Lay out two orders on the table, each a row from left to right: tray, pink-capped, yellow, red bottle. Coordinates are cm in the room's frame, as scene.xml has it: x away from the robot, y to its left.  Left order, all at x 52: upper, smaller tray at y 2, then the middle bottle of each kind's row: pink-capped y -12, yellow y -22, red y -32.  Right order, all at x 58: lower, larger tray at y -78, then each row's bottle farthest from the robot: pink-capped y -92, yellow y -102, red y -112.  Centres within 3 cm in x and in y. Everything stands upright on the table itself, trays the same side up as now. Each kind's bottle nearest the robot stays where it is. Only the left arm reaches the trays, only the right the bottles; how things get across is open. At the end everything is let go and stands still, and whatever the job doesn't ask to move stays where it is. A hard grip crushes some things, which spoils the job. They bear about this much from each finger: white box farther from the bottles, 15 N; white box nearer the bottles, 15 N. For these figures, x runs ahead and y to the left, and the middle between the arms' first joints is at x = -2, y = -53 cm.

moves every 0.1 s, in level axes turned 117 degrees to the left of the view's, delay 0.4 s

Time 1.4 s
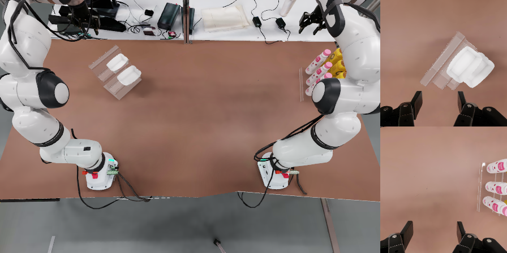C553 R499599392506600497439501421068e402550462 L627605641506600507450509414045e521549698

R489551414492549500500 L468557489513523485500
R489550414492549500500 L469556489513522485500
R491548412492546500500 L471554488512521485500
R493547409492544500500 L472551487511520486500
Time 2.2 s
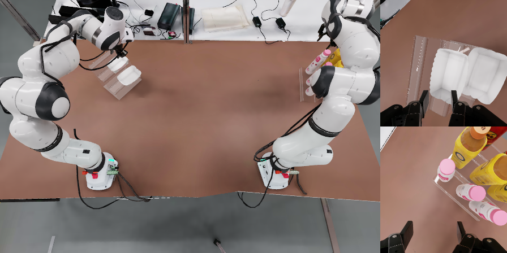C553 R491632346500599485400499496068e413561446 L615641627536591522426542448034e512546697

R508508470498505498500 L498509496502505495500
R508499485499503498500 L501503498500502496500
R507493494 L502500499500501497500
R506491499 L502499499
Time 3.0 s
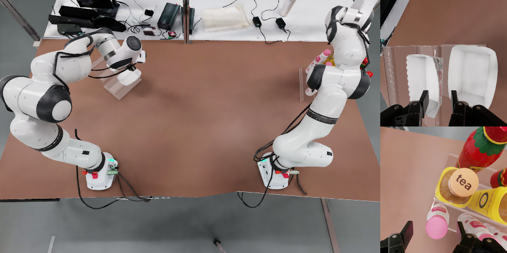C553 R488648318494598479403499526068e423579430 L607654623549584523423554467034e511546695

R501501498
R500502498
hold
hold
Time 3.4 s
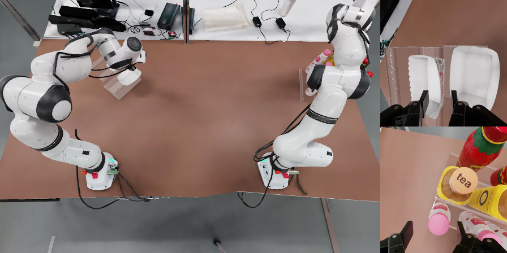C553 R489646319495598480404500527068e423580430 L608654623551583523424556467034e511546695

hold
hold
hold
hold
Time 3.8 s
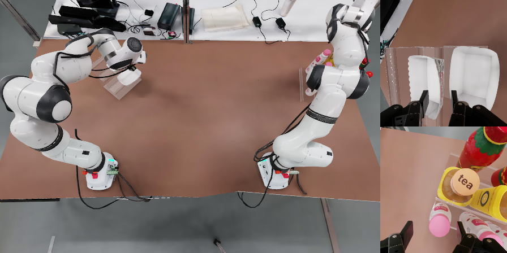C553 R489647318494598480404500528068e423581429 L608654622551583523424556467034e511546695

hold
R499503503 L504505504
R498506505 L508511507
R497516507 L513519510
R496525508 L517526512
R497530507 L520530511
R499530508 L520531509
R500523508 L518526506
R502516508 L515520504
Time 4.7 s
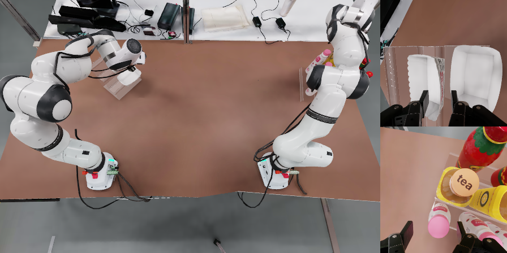C553 R488649318494598481404500528068e423581429 L610657624552582523424557467034e512547694

R502509507 L511512502
R503505507 L509505500
R503503506 L508502499
R503503506 L508500499
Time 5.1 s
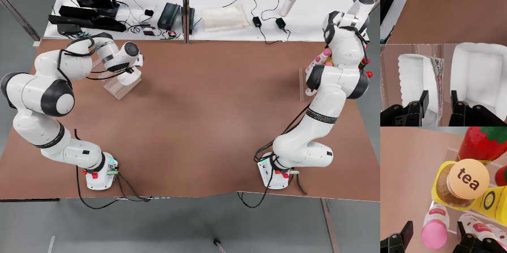C553 R487656318494598481404499528068e424581429 L613665627551583523424556467034e516548693

R502503506 L508501499
R502503506 L508501499
R501503507500499500460 L507502499499499500473
R499502507500500500460 L505503498500499500473
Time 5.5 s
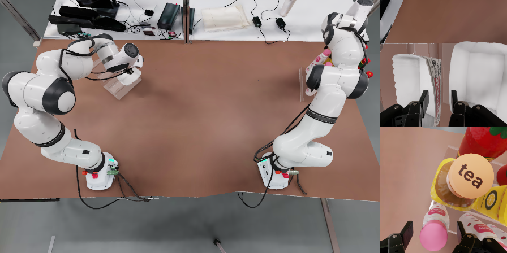C553 R487658319494598481404499528068e424581430 L614667628551583523424556467034e518549692

R497499505500500500460 L503502498500500500474
R497498503500500500460 L501501498500500500490
R497492501500500501461 L500500499502500495500
R498486500500500501461 L500499499504500490500
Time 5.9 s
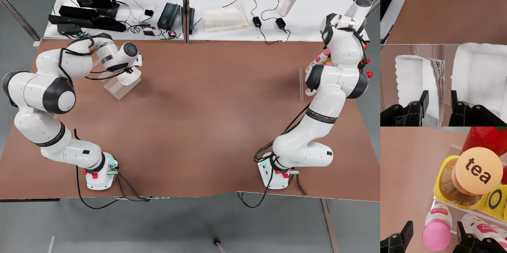C553 R488659319494598480404500528060e424580430 L616667628551583523424556467025e518549692

R499480499500500501461 L498499500506500486500
R499475499 L494501501508499485500
R500477499 L492499502507499490500
R500480497 L492496504505499495500
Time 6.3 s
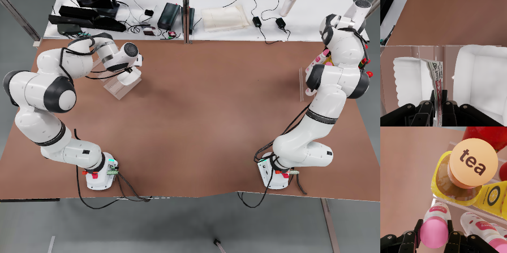C553 R488659320495598480404501528039e423579431 L617667627554581523426558467007e519550691

R501485496 L493489505503499498500
R501489496 L494482505
R501490495 L491477504
R501490495 L487473503
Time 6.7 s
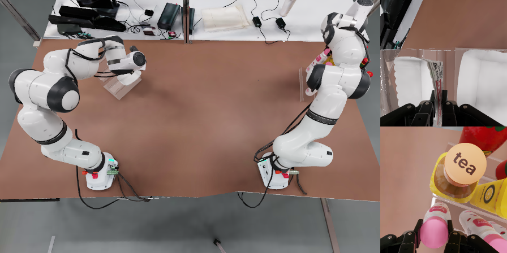C553 R487656321495598481404501528039e423577432 L617667626564572527434569470007e519551688

R502490495 L486477504
R502491494 L486482505
R502494493 L487488507
R500499493 L487492508502499502500
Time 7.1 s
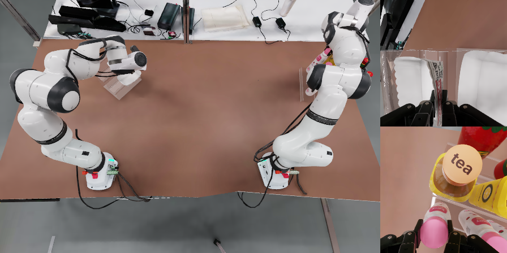C553 R487655322495598481404500528039e422577432 L618665625565571527435570471007e519551688

R499502494 L487494509502499502500
R499504495 L487494508502499503500
R499504496 L489496507
R499501498 L492497505
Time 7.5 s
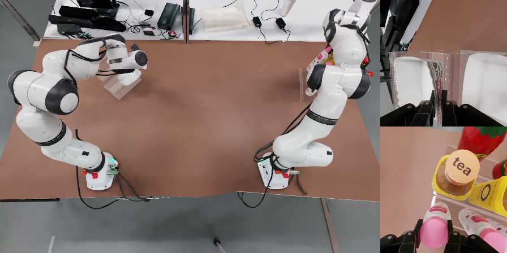C553 R488651321495598481404501528039e423577432 L617662625566570527437572471007e517550689

R500499499 L496499503
R499498500 L499501502
R499498500 L500502500
L501502499
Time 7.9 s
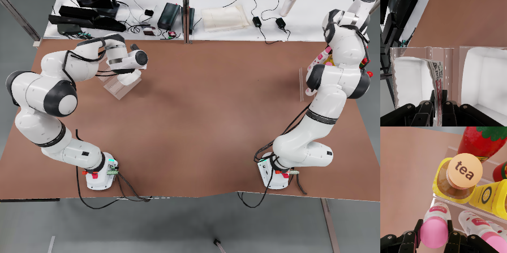C553 R488653320494598480404499528039e423578431 L614660626565571529436571471007e515549690

L502502498
L502502498
L502501498
L502501498
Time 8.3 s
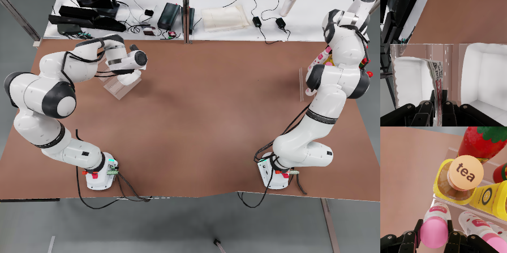C553 R488653320494598480404500528039e423579431 L614660627564571529435571471007e514548691

L502501498
L502501498
L502501498
R504499511 L497500504
R507499520 L493499510
R515500543 L481496526500504500500
R521500564 L469492541500508500500
R527501584 L458488556500519501500
R528501596 L452482568500529501500
R526502601 L452481573500537501500
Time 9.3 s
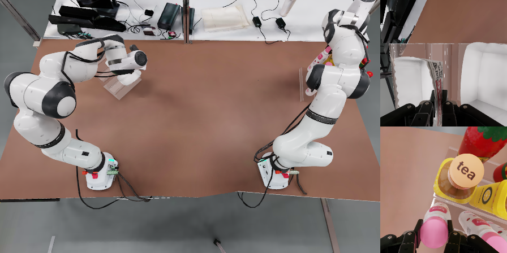C553 R489652322494598480404499527039e423576434 L613661628564571529435570472007e512547693

R522503600 L450483575500541501500
R520504597 L452490572500542502500
R519505594 L454496567500542502500
R519506592 L460505562500542502500
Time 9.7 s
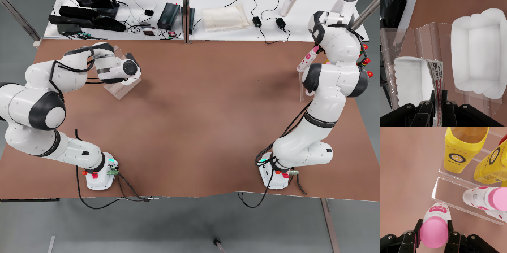C553 R499652342493598480404499527039e423569443 L604660639565574518428568484007e502544703

R520507591 L465511557500542502500
R521507590 L475522553500541503500
R522507589 L484532549501541503500
R522506588 L498547543502542504500e587501530
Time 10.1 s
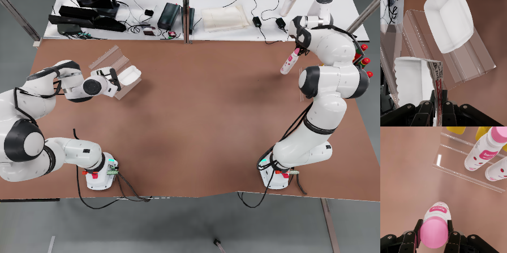C553 R508653370493598480404499526039e420561455 L594658659564576490425564516007e483544724

R523505587 L507563539503545506500e641496446
R523504586 L510559531507538505500e634496431
R513503559 L521568527513534506500e641502415
R503501532 L521562522508528506500e628511448
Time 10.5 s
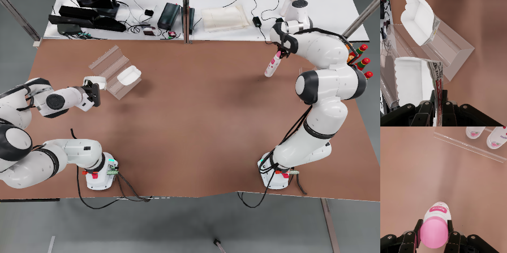C553 R517655398493598480404499526039e418557464 L589660676555577467436564542007e481545732

R494500509 L514552509502520508500
R500501524 L518553502496521508500e595536527
R508501546 L529551501493516504500e582545556
R516502569 L541554506492512501500e578554573
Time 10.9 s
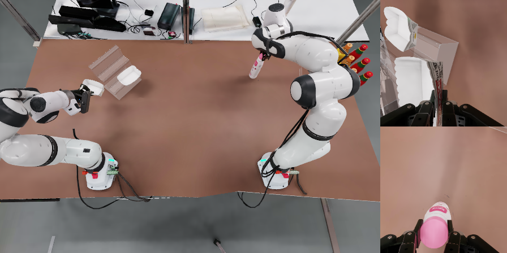C553 R527656424495598480403500525039e419556470 L593672687543580458453560565007e505545727

R515510568 L542558502492510500500e572558579
R513517555 L540563493492508500500e568563579
R507522528 L531556483491507501500e556558570
R502525508 L521544476490504501500
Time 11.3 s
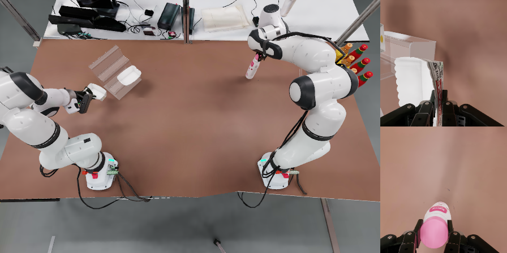C553 R528657429495598480403501526039e419557471 L596685687532584457455554572007e526549721

R501520497 L509526478492502502500
R502513495 L503512484495501501500
R502508496 L500502490
R502504496 L500497494
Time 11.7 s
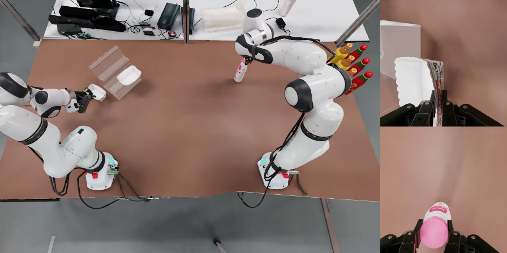C553 R532660447494598481403500526039e421557475 L606701688530583452460556573007e540561737

R502504496 L499497496
R502504496 L498498497
R501504497 L497498498
R501504498 L497499500
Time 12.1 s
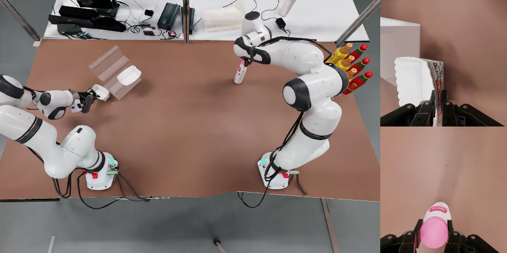C553 R532663447494598480403499526039e422558475 L607705685529581449461559571007e545568743

R500503499 L497500501
R500502500 L496500501
L496500500
L496500499
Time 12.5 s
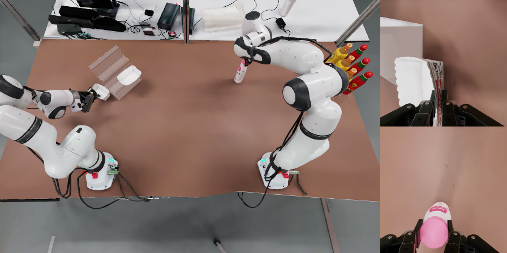C553 R532663446494598480404500527039e423558475 L608704684529580448461559570007e545568743

L496500499
L497500500
hold
hold
hold
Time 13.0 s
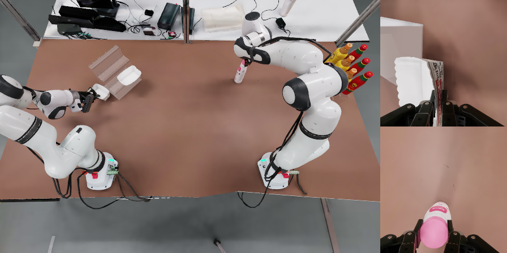C553 R532664446494598480404500528039e423559475 L608704684529580448461559570007e545568744

hold
hold
hold
hold
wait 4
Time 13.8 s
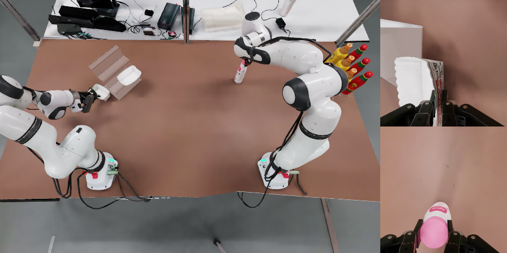C553 R532664446494598480404500528039e423559475 L607704684529581448461559570007e545567744

R500501501500500500529 L501501497
R500501501500500500529 L502503495500499500500
R500491501500500500529 L503504492
R499480501500500500523 L502506489500498500500e500505508
R495463492500500501511 L501508490e502507510
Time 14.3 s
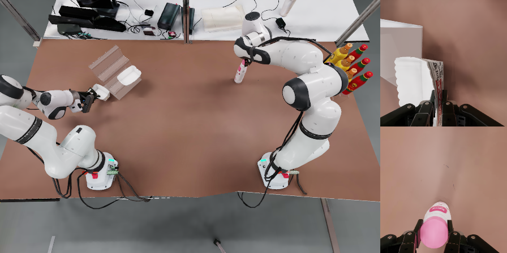C553 R532664446494598480404500528039e423559475 L607704684529581448460559570007e545567743

R489450483 L499510491
R477449459 L498510494
R468454438 L501511495
R460465421500499503500 L502509494e507513513
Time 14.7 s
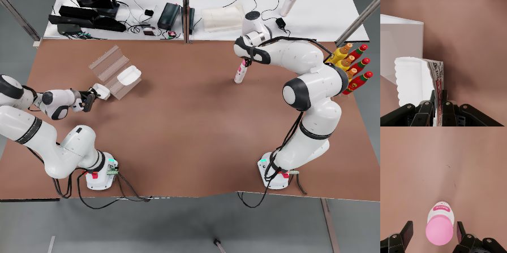C553 R534660445496598479404502528068e421558475 L609705683531581451459558571007e545567743

R457475414500499503500 L503508494497501501500e506514515
R455482415499498504491 L502507493497501501500
R455485418499498504491 L504505493496501500500
R456486421500498504492 L504504492496501500500
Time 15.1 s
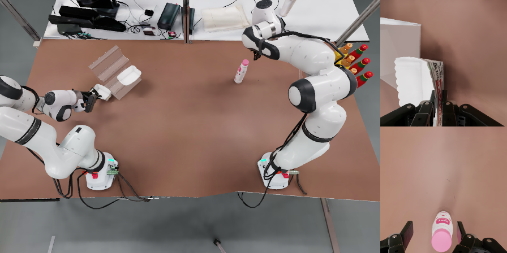C553 R529647433496597478404503529068e417555473 L608706683531582452459557571007e544567744

R457484422500498503500 L504504492496501500500e504513516
R459482420499498502500 L505503493496501499500e503513517
R462481418499498502500 L506503496497501499500
R465481417498498502500 L506503499
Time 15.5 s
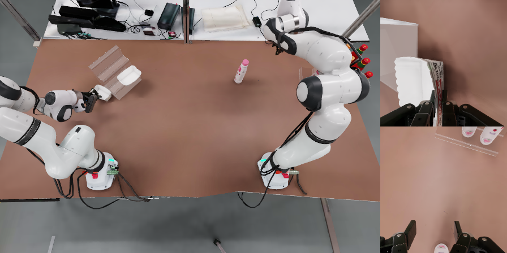C553 R516640401494597475404502529059e412553467 L607707683530583452458556571007e544568746

R467482415498497502500 L505502500
R470485413498498502500 L503501499
R472488411499498502500
R474492410499498502500
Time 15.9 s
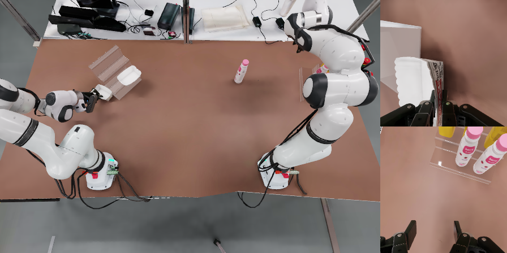C553 R504635378493596473404501530059e410553463 L607708681530581449459559570007e545570749

R476496410 L499498501
R477500410502498501500 L499498502
R477502410502498500500 L499498502e495497503
R479504416503498500500 L499498502e494497503
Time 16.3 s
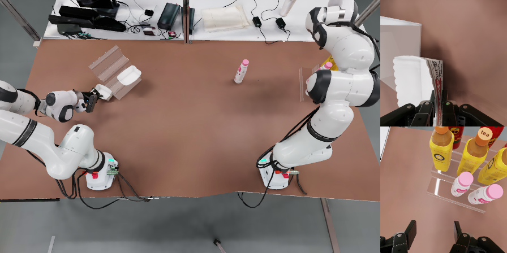C553 R491627352491594468404501529059e411555456 L609709681530580448459560569007e545572751

R481506422503498500500 L497498502
R489507440504498500500 L494499502
R496508456504498500500 L493500502
R504509476504498499500 L495499501
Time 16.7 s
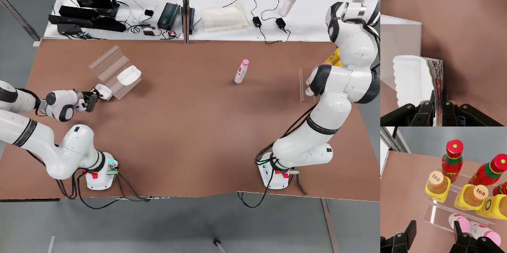C553 R479624321490593464404501529059e415564443 L610709681530581449460559570007e545572751

R509508489504497498500 L498498500
R510507498505497498500 L500498499
R508506502506497497500 L501498500
R506506503506498497500
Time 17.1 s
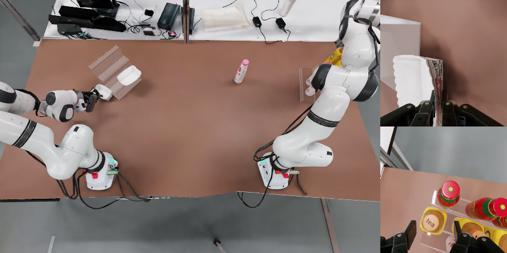C553 R473625305488592464405499530059e419574432 L608709681530581449459559570007e544572752

R504507502506498497500
R503507500504498498500
R503506499502498498500
R503504500
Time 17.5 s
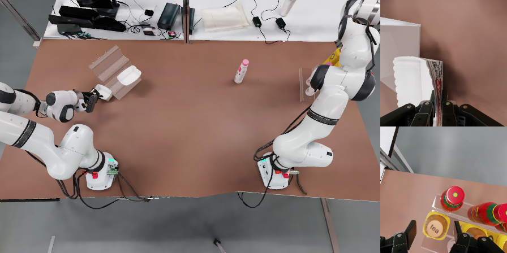C553 R475625305488593464404499529059e420578429 L608709681530581449459559569007e544572752

R502501501
R502498501
R501498501
hold
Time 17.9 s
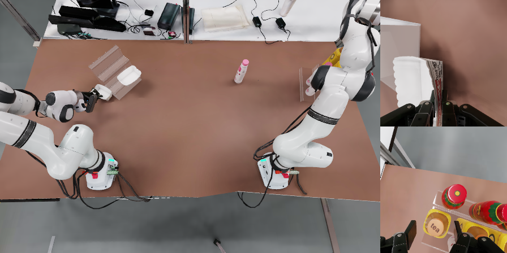C553 R475627304490594467404499528059e419579427 L608708681530581449459559570007e544571752

hold
hold
hold
hold
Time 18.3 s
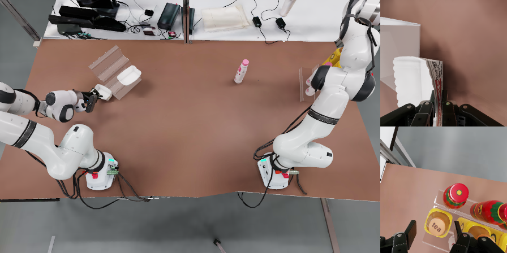C553 R475627304491594467404500527059e420579427 L608708681530581449459559570007e544571751

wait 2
R499500502
R499500502
R499505503 L500500501500500500513
R499509503 L500499501500500500513
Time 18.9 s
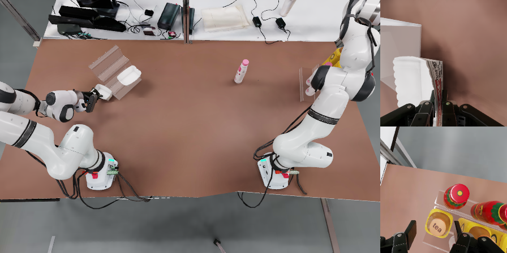C553 R476626304491594467404500527059e419579427 L608708681530581449459559570007e544571751

R499518504 L498491505500500500512
R499525505 L495483510
R499528505 L489474512500500501514
R498520505 L489474515500499500514
R498517504 L487466516499499499514
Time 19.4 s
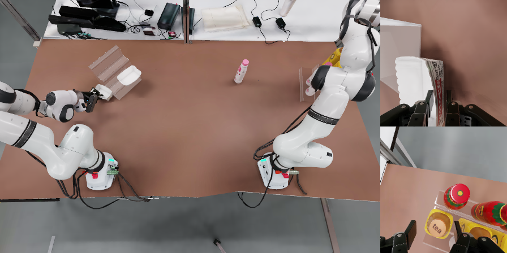C553 R475629304491594467404501527059e419579428 L608708681530581449459559570020e542571753

R498511503 L479462495497495499500
R498509503 L472457472497492498500
R498505502 L466456452498480497500e486423354
R498502502 L464455442504469498500e465415309
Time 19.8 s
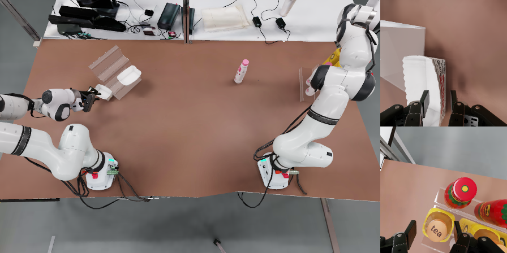C553 R476636304492594467403501526059e420578429 L606702684529582451458557571033e534569759

R498499501 L467452440509459497500e428422290
R498498501 L468448440511452494500e372442281
R499498501 L470445440510445492500e325469303
R499499501 L471448441509441491500e296498341
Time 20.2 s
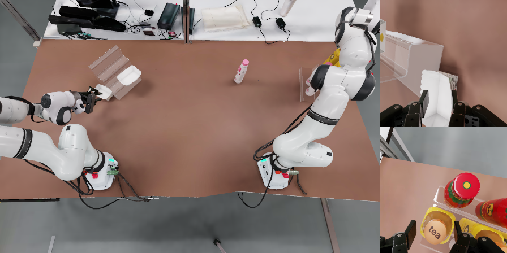C553 R476640305492594468403501526059e420577429 L598694676532578446449562560034e527562752

R499500500499502501460 L474457442509439491500e294526376
R498500500499502501460 L481461438507439490500e311548409
R497499499499501502460 L494463427505440489500e350562427
R497498498499501502460 L501467410503442490500e396567432
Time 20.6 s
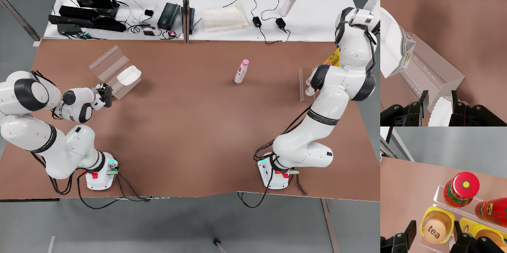C553 R476640305492594468403501526059e420577429 L590685658543582463429556541034e514547710

R497492498499501502470 L507478406501454493500e447560434
R497486498499501502470 L516489412501465496500
R497481498499500502470 L524497435500479499500
R497475498 L526499452499489501500
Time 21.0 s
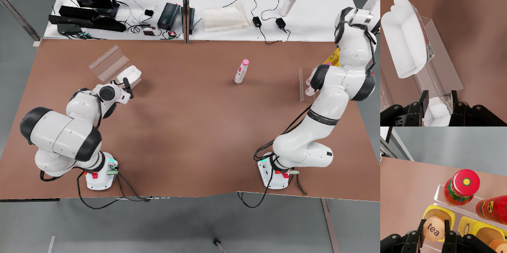C553 R476640306492594468404501527030e420577430 L583676641559581502419559497034e469555680

R497475498 L519497468498495503500
R498477497 L508495476498498503500
R498481495 L500494480498499502500
R498484495 L496494480498500502500
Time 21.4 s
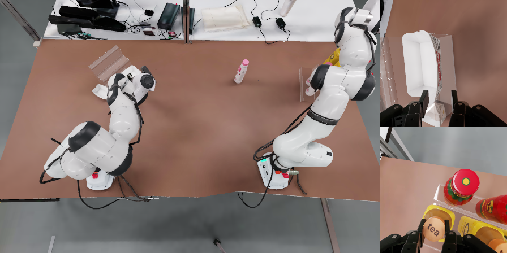C553 R476639306492594468404501527030e420577430 L585675622561577521427564477034e458569666

R498485495 L496494481498500502500
R498486494 L497494481498500502500
R499489493 L497495483
R501494494 L498497489
